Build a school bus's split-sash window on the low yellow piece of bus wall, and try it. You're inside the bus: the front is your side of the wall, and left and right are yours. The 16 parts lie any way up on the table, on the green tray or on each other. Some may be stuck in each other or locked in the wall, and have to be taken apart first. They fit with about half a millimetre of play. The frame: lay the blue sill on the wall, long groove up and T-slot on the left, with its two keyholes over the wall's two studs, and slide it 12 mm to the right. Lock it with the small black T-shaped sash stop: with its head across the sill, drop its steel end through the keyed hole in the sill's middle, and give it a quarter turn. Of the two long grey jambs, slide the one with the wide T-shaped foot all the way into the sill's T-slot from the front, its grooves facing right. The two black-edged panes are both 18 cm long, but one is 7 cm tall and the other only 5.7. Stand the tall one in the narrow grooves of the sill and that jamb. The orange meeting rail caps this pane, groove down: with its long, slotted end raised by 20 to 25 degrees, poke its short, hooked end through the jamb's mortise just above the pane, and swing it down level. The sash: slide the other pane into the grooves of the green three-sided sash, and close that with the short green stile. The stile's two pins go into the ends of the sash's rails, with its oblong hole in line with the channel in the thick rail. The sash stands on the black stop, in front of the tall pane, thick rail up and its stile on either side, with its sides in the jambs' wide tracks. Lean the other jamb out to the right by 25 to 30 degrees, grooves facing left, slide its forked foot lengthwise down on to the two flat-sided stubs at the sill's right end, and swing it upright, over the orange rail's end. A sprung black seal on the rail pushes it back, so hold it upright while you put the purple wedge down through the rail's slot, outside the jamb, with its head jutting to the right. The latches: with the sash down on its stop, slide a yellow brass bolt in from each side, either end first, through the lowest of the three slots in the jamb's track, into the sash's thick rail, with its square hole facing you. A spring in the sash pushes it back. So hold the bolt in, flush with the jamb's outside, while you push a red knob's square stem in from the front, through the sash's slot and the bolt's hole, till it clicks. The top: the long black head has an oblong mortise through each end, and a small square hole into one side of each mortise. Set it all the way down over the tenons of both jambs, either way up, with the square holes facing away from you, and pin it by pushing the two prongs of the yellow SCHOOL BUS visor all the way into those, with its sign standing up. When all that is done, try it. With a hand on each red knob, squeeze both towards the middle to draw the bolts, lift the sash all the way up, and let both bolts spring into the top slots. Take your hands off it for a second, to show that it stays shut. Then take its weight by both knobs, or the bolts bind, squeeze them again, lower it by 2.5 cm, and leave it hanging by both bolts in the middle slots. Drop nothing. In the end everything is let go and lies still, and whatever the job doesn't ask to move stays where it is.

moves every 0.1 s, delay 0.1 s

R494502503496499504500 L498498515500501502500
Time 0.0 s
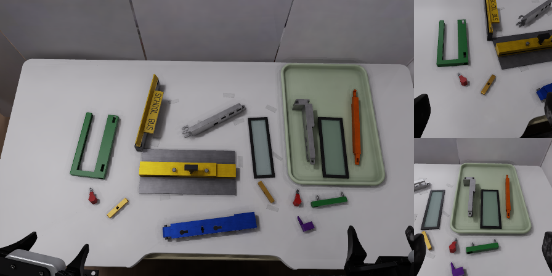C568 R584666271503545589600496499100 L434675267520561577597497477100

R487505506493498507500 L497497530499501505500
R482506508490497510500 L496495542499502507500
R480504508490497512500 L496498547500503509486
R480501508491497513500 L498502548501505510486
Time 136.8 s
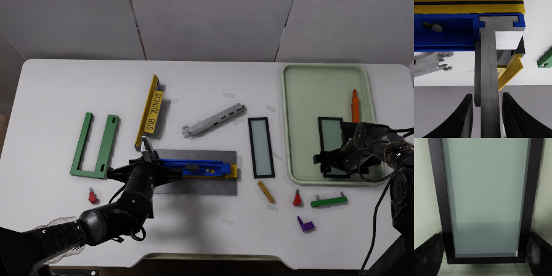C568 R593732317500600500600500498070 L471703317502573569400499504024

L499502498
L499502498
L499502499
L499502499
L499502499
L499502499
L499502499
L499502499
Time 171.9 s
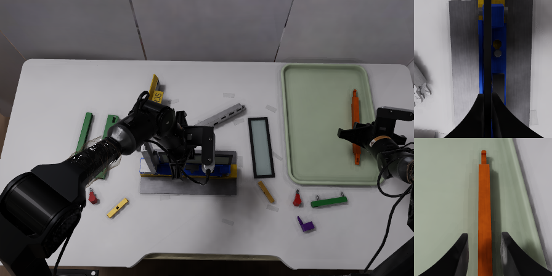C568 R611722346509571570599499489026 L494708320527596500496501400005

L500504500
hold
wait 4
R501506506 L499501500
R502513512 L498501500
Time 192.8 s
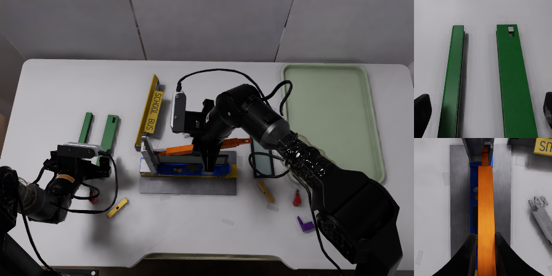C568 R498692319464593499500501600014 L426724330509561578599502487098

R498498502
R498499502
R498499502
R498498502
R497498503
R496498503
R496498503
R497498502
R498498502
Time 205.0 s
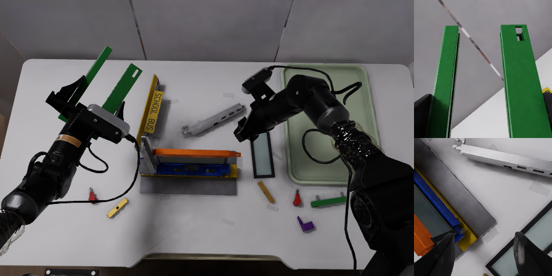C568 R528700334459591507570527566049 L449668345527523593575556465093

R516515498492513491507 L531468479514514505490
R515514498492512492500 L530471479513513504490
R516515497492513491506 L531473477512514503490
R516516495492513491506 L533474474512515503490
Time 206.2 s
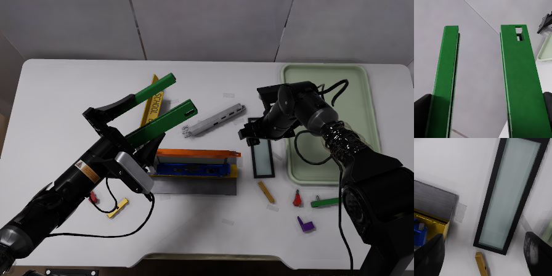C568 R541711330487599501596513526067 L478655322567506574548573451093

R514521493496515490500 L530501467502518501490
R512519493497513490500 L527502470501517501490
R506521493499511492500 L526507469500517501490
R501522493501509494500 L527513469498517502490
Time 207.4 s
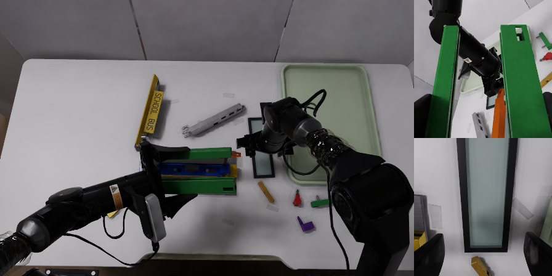C568 R543721325499600500600501507067 L497674299591526533510564424093

R502503501 L507535483488509506490
R502503501 L506532486489508505490
L503533487488506505490
L501535488487506505490
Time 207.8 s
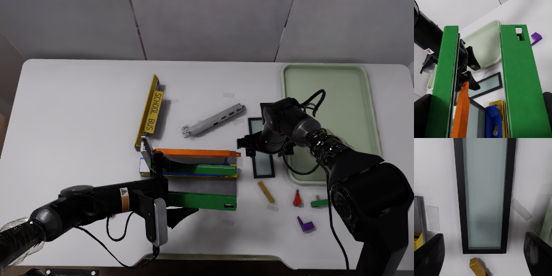C568 R544721325500600499600500507067 L499686295591537522499553415093

L500533489488505505490
L497535490487504505490
L494536491487502506490
L494534492487502505490
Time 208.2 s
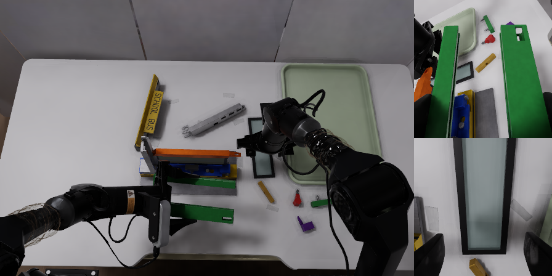C568 R544722325501600499600500507067 L498699292588546511491538408093

L492535491487501505490
L490537490486500505490
L489536490487499504490
L487536488487498504490
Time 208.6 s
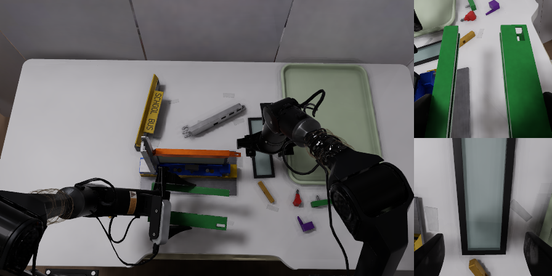C568 R544722325501600499600499507067 L495710290584554504490524403093

L487532488489498503490
L489527489491498503490
L491522491494498502490
L493515494496498501490
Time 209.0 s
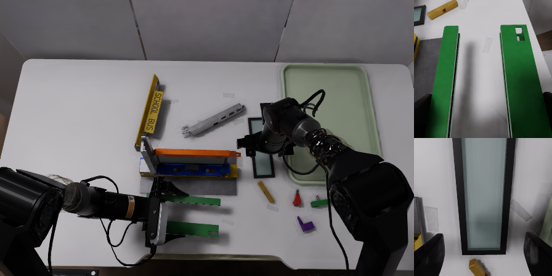C568 R544722325501600499600499507067 L490723286581559498491508401093

L494512495497497500490
L495509495498497500490
L496508496498497500490
L496507496
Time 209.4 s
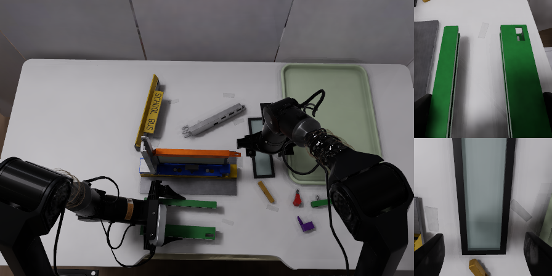C568 R544722325501600499600499507067 L488727285580561498493505400093

L496506496499498500490
L496505496499498500490
L496506495
L497504496
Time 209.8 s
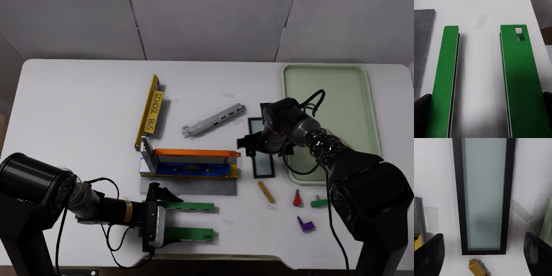C568 R544722325501600499600499507067 L487729284579562498495502400093

L499501497
hold
L500499498
hold
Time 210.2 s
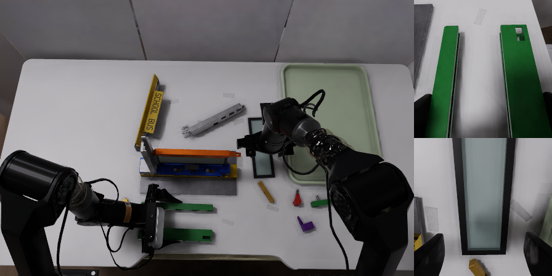C568 R544722325501600499600499507067 L487730284579562498495503400093

L500499498
L500499498
L500498498
hold
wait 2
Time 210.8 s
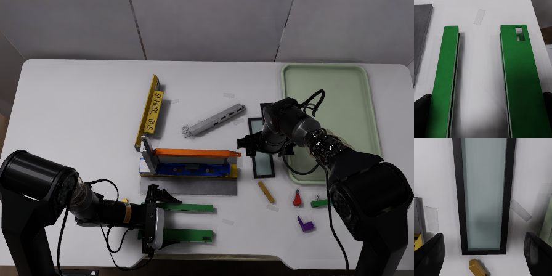C568 R544722325501600499600499507067 L487730283579561498495503400093

R500506501
R500512502501500501500
R500517501
R500518500
R500514499
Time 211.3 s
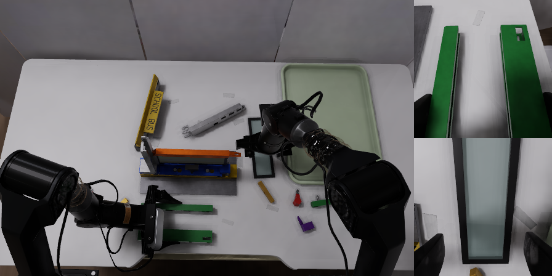C568 R543726326500600501600500507067 L487730283579561498496503400093

R501512498
R501510498
R501510498
R501511498
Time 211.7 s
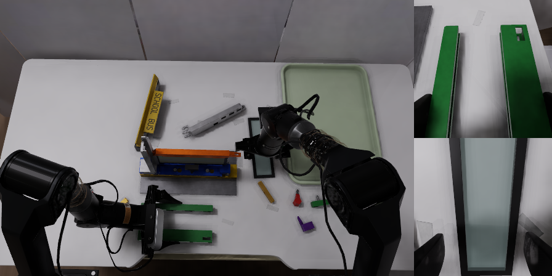C568 R543729326500600501600500507067 L487730283579561498496503400093

R501511498
R501511498
R502508498
R502504498
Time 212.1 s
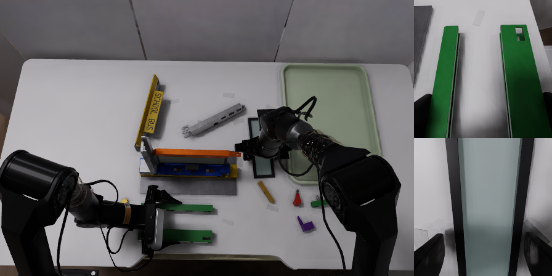C568 R543732326500600501600500507067 L487730283579561498496503400093

R502502498
R502502498
R502501498
R502501498
R502501498
R502502498
R502502498
R502501498
R501501498
R501501498
R501501498
R501501498
R501501498
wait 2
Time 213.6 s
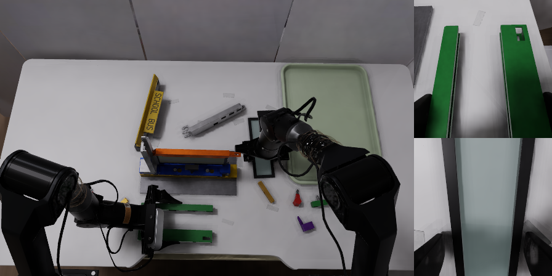C568 R543733325500600500600500507067 L487730283579561498496503400093

hold
R500500500500500500460
R500500500500500500460
R500500500500500500460
R501500500500500500460
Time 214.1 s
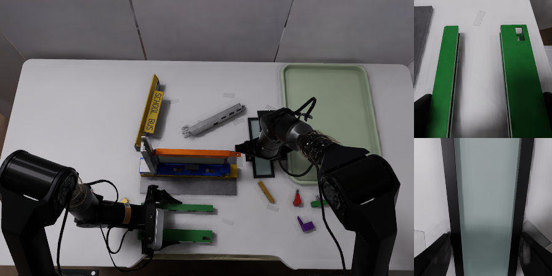C568 R543733326500600501600500507057 L487730283579561498496503400093

R501500499500500500460
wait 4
R503491501
R506481502
R523470506501498500490
R537460512504496500490
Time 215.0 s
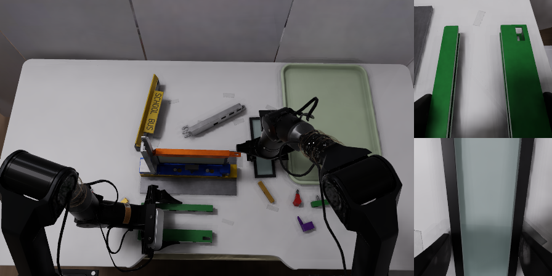C568 R546730326500600501600500506057 L487730283579561498496503400093

R537453514508490501490
R531451512510485501490
R516454506510479501490
R504458502509477501490
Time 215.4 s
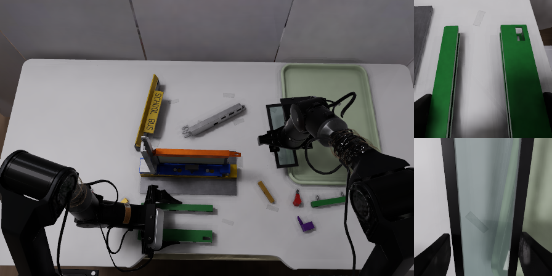C568 R558717330498599510598500519057 L487730283579561498496503400093

R493463498508476501490
R488467496507477501490
R483470492506477501490
R480472490506476501490
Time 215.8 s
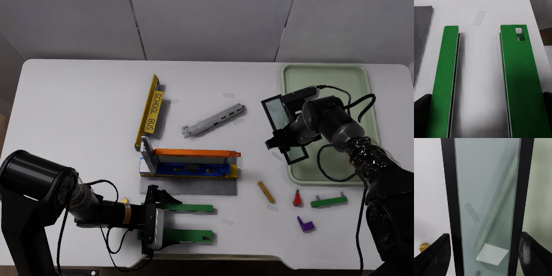C568 R557708329495599516590498543057 L487730283579561498496503400093

R478474487505476500490
R477475485505476500490
R477478481504476500490
R477480479504476500490
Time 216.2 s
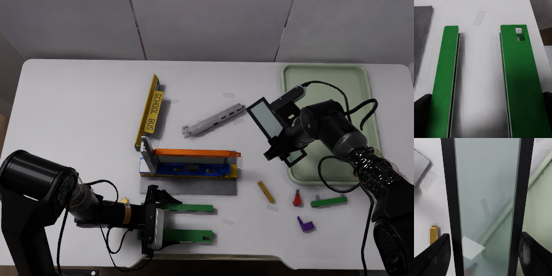C568 R551702325491598518576495565057 L487730283579561498496503400093

R478483477503476500490
R479484475503476499490
R481487472502476499490
R482489470501476499490
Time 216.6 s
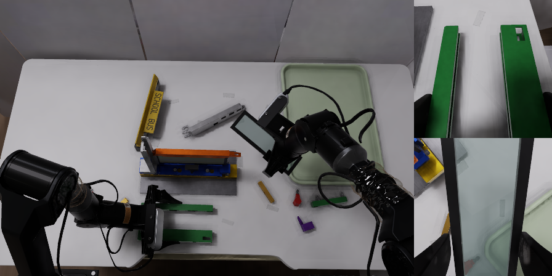C568 R546699318488598518556492582057 L487730283579561498496503400093

R485493468501476498490
R487495466500476498490
R491500463499476497490
R494504462499476496490
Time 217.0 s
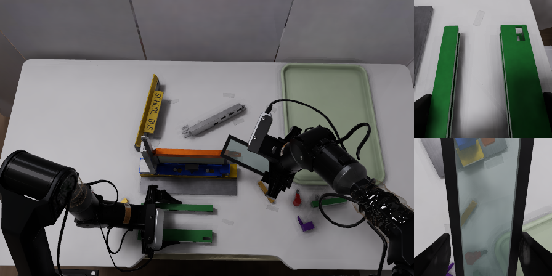C568 R543700307487598513533492594057 L487730283579561498496503400093

R498511462498478495490
R501515463498480494490
R501513472499484495490
R502517478500488496490
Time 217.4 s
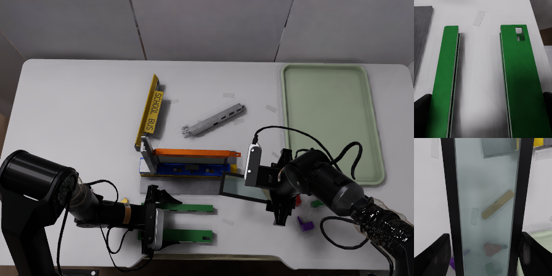C568 R544706294492600505511496599057 L487730283579561498496503400093

R502522482501490496490
R502526482500491496490
R499529486500494497490
R496530489499497497490
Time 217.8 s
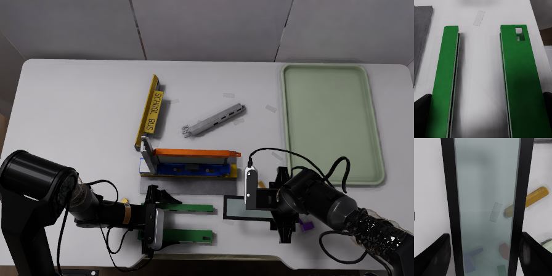C568 R546715286497600503501497600057 L487730283579561498496503400093

R494528493
R494523495500499499490
R494517498
R494513499500500500490
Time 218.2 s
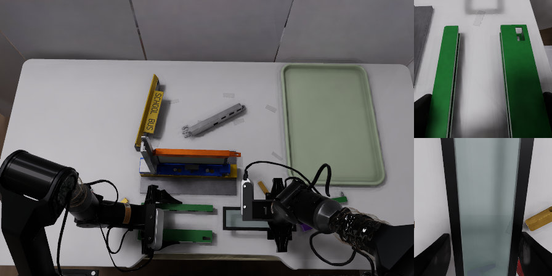C568 R546723284500600501500499600057 L487730283579561498496503400093

R493511499
R494510499
R494509500500500500490
R494508500
